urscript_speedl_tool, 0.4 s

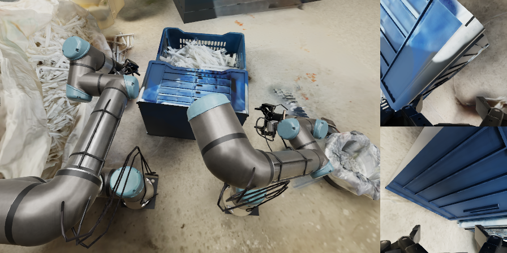R 349 861 542, -50 65 58, -8 -69 71, 88. L -244 708 628, 32 88 35, -71 47 -53, 88. Camera 1010, 2 87 49, 100 -2 0

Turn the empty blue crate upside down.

speedl(in_tool([0.000, 0.000, 0.000, 0.00, 0.00, 0.00]), a=5) # right
rq_move(0) # right
speedl(in_tool([-0.045, 0.088, 0.068, 0.41, 0.43, -1.37]), a=5) # left
rq_move(0) # left
